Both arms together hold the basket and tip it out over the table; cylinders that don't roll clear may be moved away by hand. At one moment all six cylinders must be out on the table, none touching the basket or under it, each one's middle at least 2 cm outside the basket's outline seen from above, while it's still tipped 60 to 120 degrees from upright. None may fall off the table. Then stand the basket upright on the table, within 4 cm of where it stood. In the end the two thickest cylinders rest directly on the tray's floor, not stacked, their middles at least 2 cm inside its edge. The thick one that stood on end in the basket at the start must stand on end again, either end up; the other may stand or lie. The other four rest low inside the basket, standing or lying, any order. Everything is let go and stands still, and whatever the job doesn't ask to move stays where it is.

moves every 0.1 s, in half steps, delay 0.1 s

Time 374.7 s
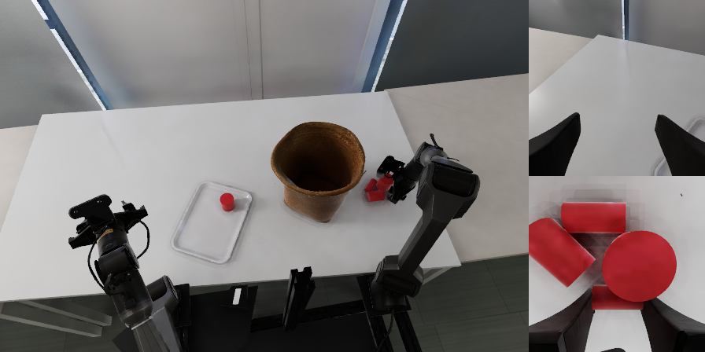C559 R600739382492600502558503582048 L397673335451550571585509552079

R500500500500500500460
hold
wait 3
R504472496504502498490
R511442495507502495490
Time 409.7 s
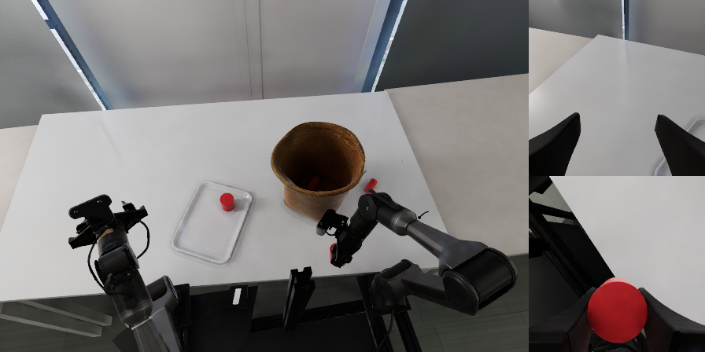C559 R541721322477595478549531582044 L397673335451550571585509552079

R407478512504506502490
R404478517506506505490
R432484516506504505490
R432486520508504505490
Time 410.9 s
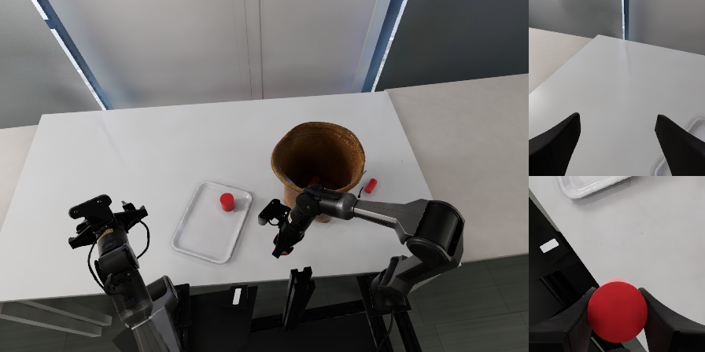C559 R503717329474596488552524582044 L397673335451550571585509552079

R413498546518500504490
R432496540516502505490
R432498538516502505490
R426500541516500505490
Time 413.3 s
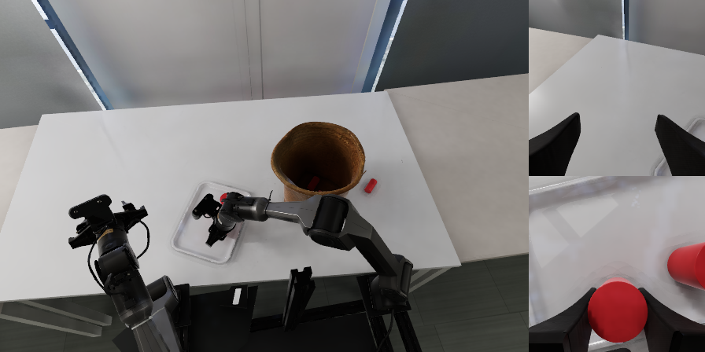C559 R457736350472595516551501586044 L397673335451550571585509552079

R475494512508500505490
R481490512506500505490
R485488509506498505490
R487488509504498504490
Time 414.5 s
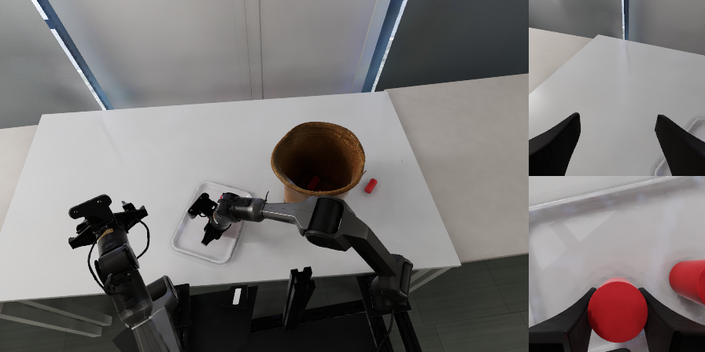C559 R453736352470594518551500586044 L397673335451550571585509552079

hold
R500500500500500500527
R500500500500500500527
R502496500500500500523
R502494498500500500505
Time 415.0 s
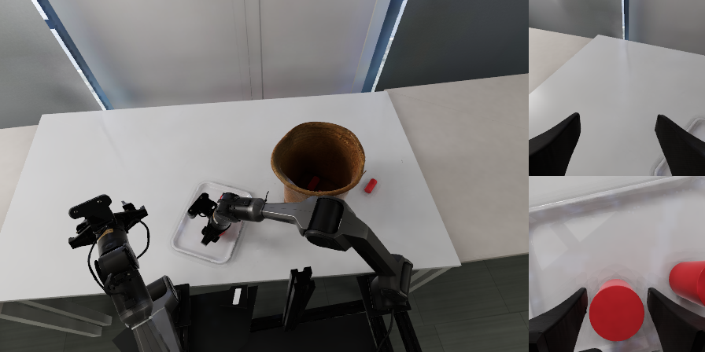C559 R453736352470594518551500586069 L397673335451550571585509552079

R504478498
R506462497
R513430493500502502500
R517404491500504504500
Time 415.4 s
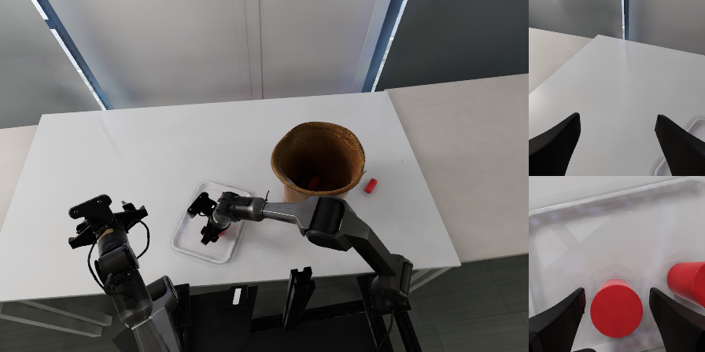C559 R453732352470593519551499586070 L397673335451550571585509552079

R548396480495512508500
R577402469491522511500
R592432458487524507500
R591458454486522501500
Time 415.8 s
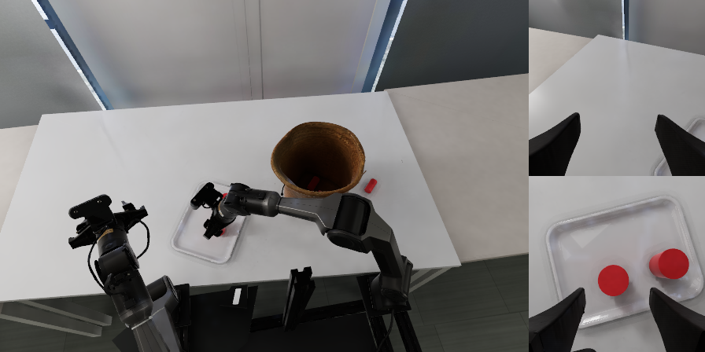C559 R462715348466592520556503583070 L397673335451550571585509552079

R583472453488518499500
R559484465490512499500
R564486464490512497500
R572484460490512497500
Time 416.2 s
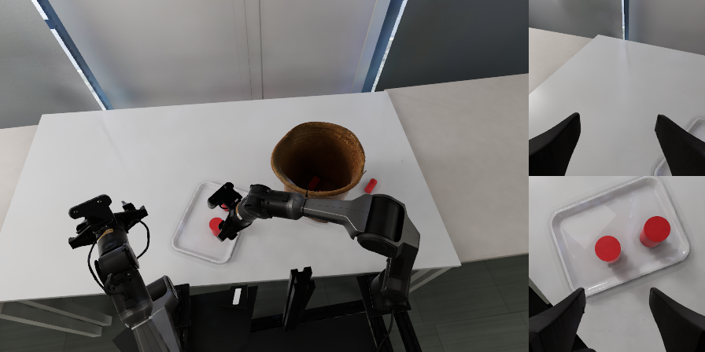C559 R472710344466592519562506578070 L397673335451550571585509552079

R583480453488514495500
R564486464490512495500
R567488466490512495500
R575488467490514497500
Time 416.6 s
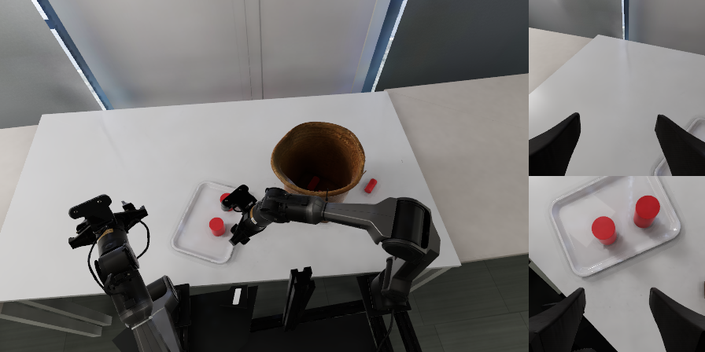C559 R480706339467593519566508575070 L397673335451550571585509552079

R590484462488516497500
R569488468490514495500
R571490472490514495500
R581492473490516497500
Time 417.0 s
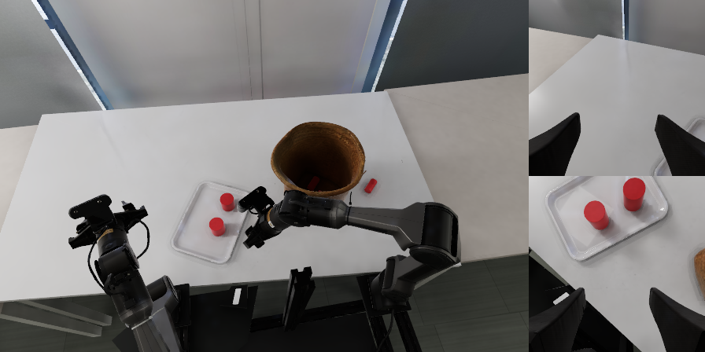C559 R491702334468593518571511570070 L397673335451550571585509552079

R595490472490518497500
R572496476492514497500
R576500483492518495500
R583502488490522495500
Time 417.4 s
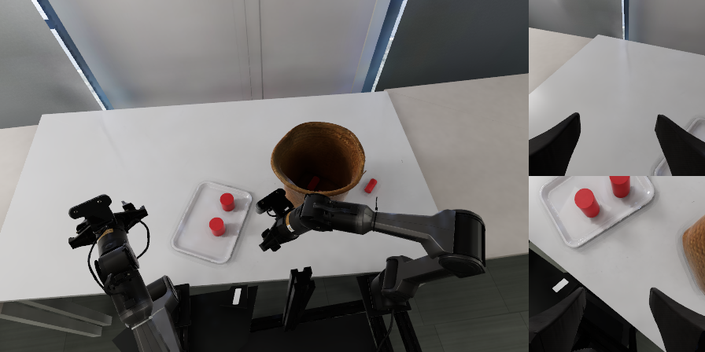C559 R501700331468593518574513566070 L397673335451550571585509552079

R599502489490524495500
R579504491492520495500
R579508493492520495500
R585512494492524495500
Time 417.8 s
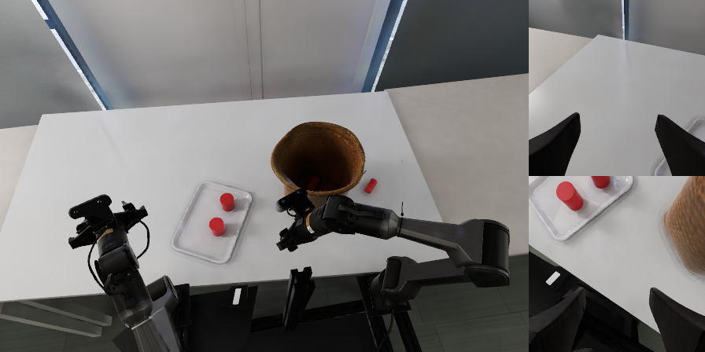C559 R513698330469593520580514558070 L397673335451550571585509552079

R601516495492528495500
R579516493492522495500
R579522495493524493500
R583526497493526493500
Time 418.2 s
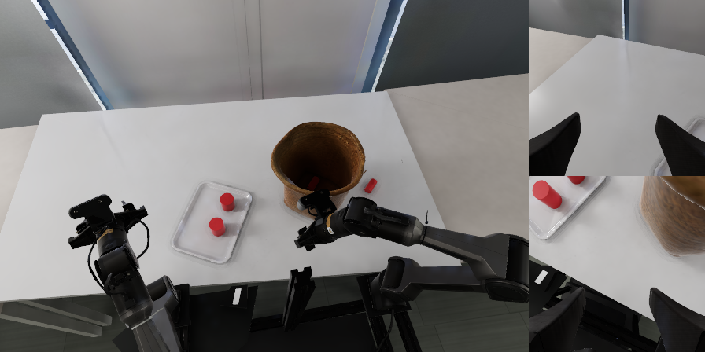C559 R525698330471593522586515548070 L397673335451550571585509552079

R597530497491530493500
R575526495491524493500
R573530493491524491500
R579534495491526491500
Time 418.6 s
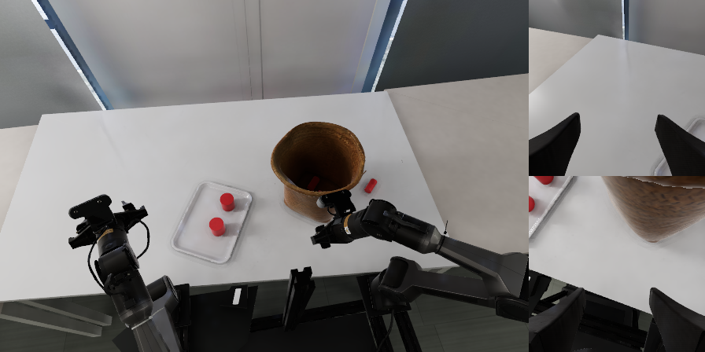C559 R537701331476594524592515536070 L397673335451550571585509552079

R589540496491532489500
R593546494489534487500
R593548496489536485500
R579542495489530487500
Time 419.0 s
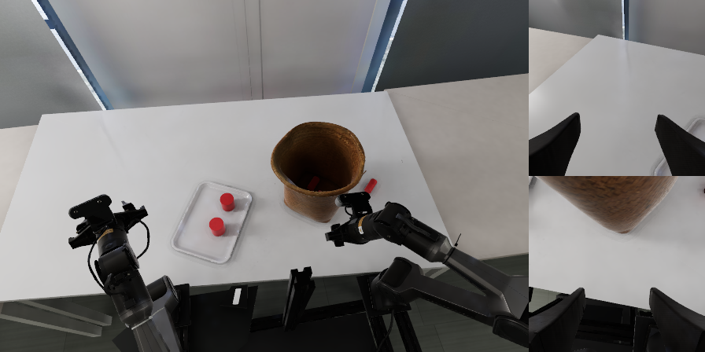C559 R548705332483595526597512520070 L397673335451550571585509552079

R576540501489532485500
R580540507488536483500
R564534504487528485500
R563530514485528485500
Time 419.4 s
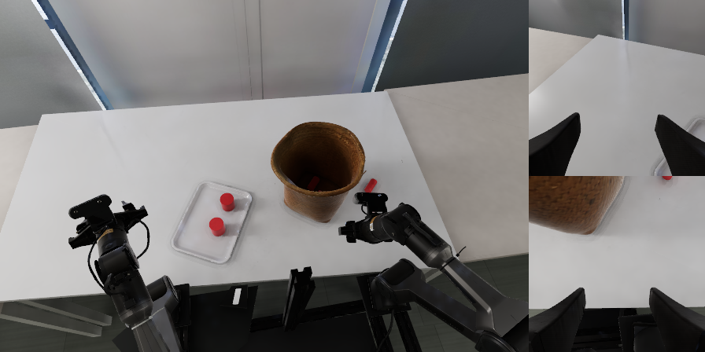C559 R561710335495597525600505499070 L397673335451550571585509552079

R566530526484530482500
R558526525485526485500
R557520537489524487500
R558514549489524489500
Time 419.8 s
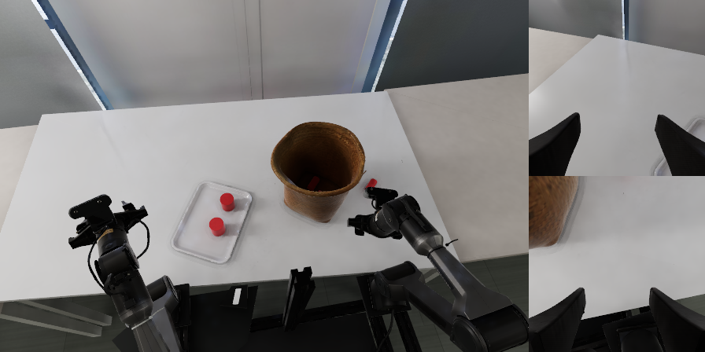C559 R569714338505598519599498486070 L397673335451550571585509552079

R561514560489526489500
R558514566489526491500
R556516567489526493500
R554518567490526495500
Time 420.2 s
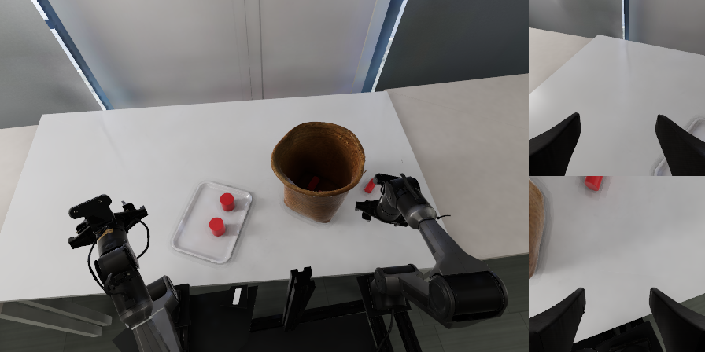C559 R579716350513599511595490471070 L397673335451550571585509552079

R538516544492518497500
R532514549494518499500
R529516557494522501500
R534520571496526502500
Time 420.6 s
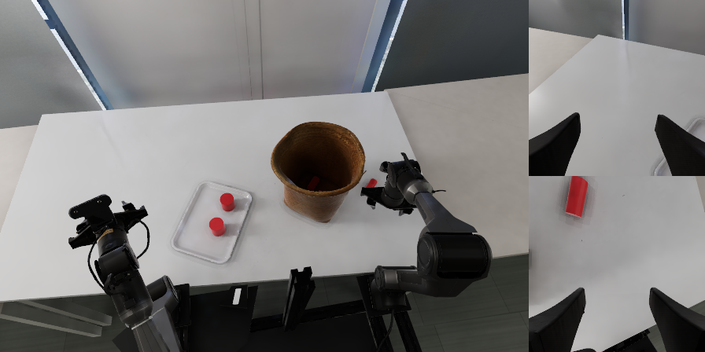C559 R584718359515599507593488464070 L397673335451550571585509552079

R524516550498522502500
R511516553497522506500
R501518560499522510500
R498518568499524512500
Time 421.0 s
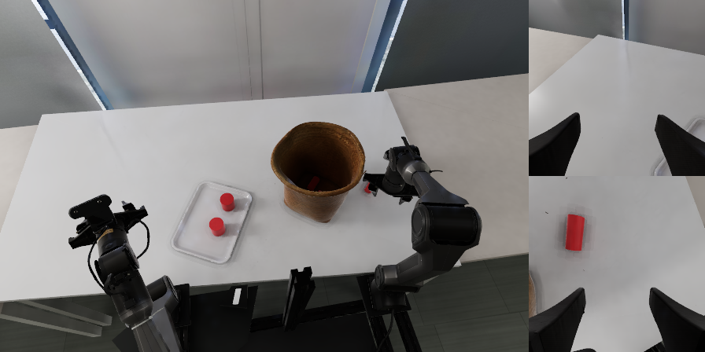C559 R587720372514599505588489454070 L397673335451550571585509552079

R495516550499520510500
R490516539499516510500
R487516533499514510500
R483516531499512510500
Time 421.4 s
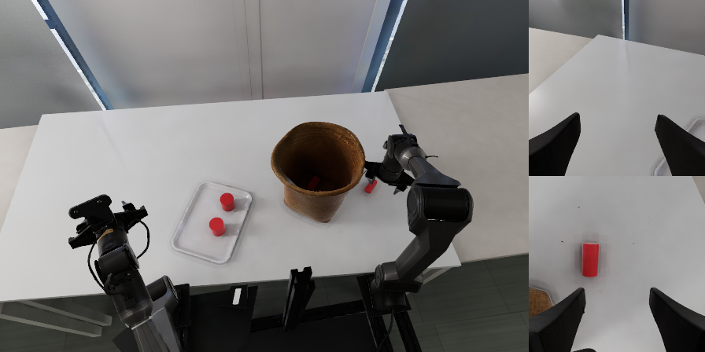C559 R586722380511599505585493449070 L397673335451550571585509552079

R484516527497510508500
R484514521497508508500
R487512515497508508500
R487510511497508506500
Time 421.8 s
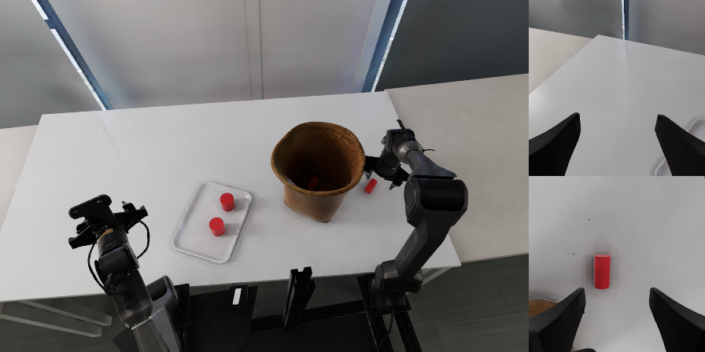C559 R585724385508600505584496445070 L397673335451550571585509552079

R487510509497506506500
R487510509497506506500
R487510509497506506500
R489508505497506506500
